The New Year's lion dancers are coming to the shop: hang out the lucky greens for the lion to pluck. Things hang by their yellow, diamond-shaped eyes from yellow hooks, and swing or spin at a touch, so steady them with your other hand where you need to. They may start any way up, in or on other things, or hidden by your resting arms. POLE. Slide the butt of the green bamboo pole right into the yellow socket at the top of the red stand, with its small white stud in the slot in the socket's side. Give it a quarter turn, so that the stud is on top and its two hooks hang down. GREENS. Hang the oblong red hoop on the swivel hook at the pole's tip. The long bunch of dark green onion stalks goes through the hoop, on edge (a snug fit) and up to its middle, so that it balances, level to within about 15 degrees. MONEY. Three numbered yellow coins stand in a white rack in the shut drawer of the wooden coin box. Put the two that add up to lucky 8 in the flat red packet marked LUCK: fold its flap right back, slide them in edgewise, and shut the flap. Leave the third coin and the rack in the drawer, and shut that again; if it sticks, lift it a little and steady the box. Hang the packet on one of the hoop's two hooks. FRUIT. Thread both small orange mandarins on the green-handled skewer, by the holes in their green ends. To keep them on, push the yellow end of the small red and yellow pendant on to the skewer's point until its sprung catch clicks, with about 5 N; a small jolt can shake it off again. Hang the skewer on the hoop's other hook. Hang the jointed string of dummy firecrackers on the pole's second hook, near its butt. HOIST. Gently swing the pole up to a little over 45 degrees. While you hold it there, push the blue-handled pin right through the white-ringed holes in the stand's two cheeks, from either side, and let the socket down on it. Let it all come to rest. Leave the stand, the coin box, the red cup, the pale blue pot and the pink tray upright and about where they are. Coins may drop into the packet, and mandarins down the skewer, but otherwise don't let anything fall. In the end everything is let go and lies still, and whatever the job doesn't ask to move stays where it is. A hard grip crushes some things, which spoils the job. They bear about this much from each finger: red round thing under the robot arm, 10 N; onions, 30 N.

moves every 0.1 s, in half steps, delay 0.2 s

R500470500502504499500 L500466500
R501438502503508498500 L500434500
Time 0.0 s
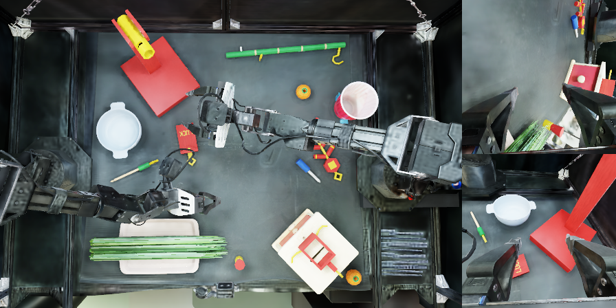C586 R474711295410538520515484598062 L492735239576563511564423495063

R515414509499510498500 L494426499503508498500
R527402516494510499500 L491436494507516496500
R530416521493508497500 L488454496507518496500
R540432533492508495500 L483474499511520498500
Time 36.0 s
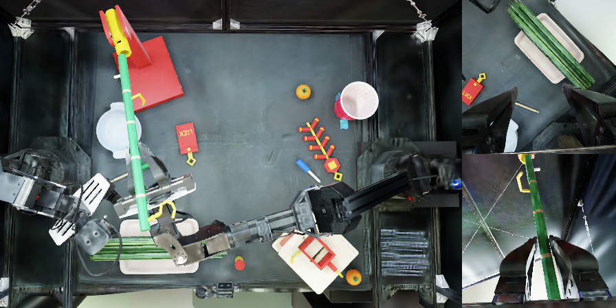C586 R458655269465472590407502464015 L440695230539587470437501422063

R495536626493516497490
R498538627493516497490
R502536625493518497490
R503534627493518497490
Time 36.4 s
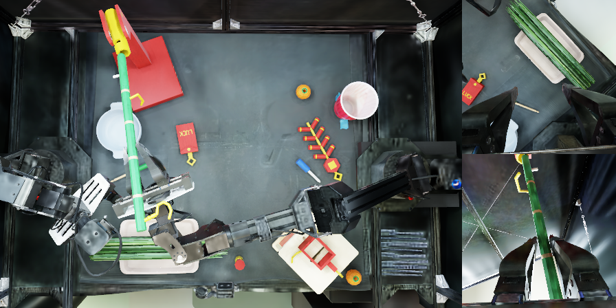C586 R457655269464472589407502463015 L440695230539587470437501422063

R503534624492518495490
R504534625492520495490
R504534625492520495490
R505534623492518495490
R505534623492518495490
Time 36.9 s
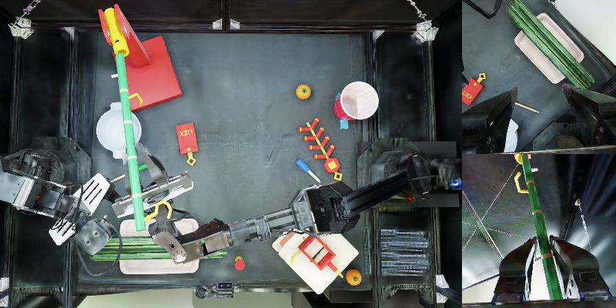C586 R457655269464472589407502462015 L440695230539587470437501422063

R505534623492518495490
R506532624491520496490
R506532624492520498490
R506532624491520496490
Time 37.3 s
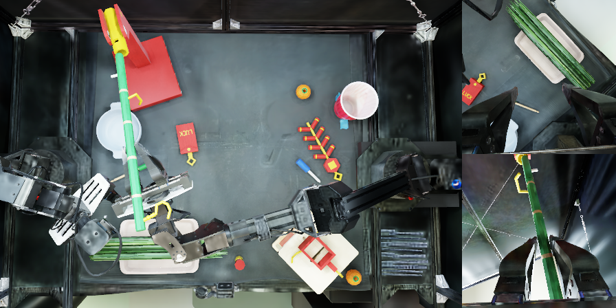C586 R456656269463472589407502462016 L440695230539587470437501422063

R508532623492520495490
R500500500500500500490
hold
R499504510
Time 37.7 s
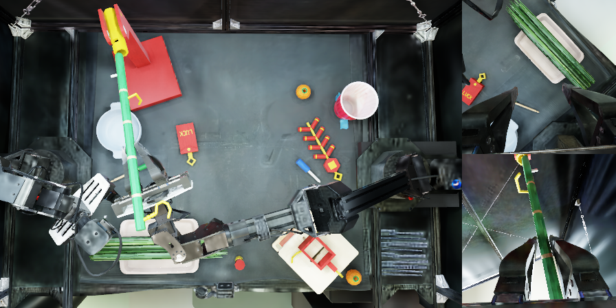C586 R456656269464472589407501462015 L440695230539587470437501422063

R499506510
R499504510
R499504510
R499506510
R499504510
R499504510
R499504510
R502500503
R504498495
R505498492
R507496486
R506496480
R508494476
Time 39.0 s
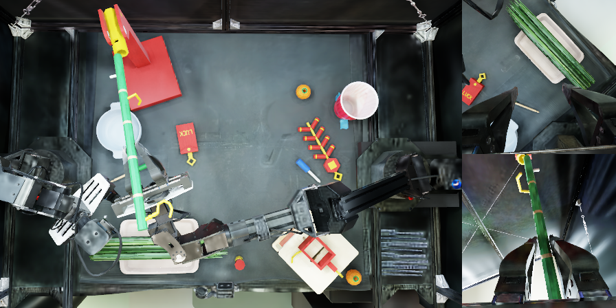C586 R457656269464472589407501463015 L440695230539587470437501422063

R506494472
R504494473
R502492473
R502492473
